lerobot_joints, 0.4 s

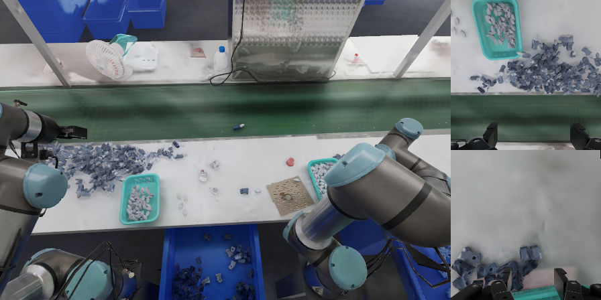R joints 39 -89 124 -125 -90 -135, 375 -630 104, 0 1 -100, -100 9 0, 55. L joints 72 -125 111 -104 -82 -15, 381 440 428, 48 -1 -88, 2 100 -1, 87. Camera -93 -2 1047, 54 -4 -84, -5 -100 1
{"right_j1.pos": 39.5, "right_j2.pos": -89.0, "right_j3.pos": 124.3, "right_j4.pos": -125.2, "right_j5.pos": -89.8, "right_j6.pos": -135.5, "right_grip.pos": 63, "left_j1.pos": 72.2, "left_j2.pos": -125.3, "left_j3.pos": 111.2, "left_j4.pos": -103.6, "left_j5.pos": -82.5, "left_j6.pos": -15.0, "left_grip.pos": 100}

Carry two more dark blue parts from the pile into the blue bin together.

{"right_j1.pos": 38.7, "right_j2.pos": -85.4, "right_j3.pos": 126.1, "right_j4.pos": -130.7, "right_j5.pos": -89.8, "right_j6.pos": -136.3, "right_grip.pos": 63, "left_j1.pos": 72.2, "left_j2.pos": -125.3, "left_j3.pos": 111.2, "left_j4.pos": -103.6, "left_j5.pos": -82.5, "left_j6.pos": -15.0, "left_grip.pos": 100}
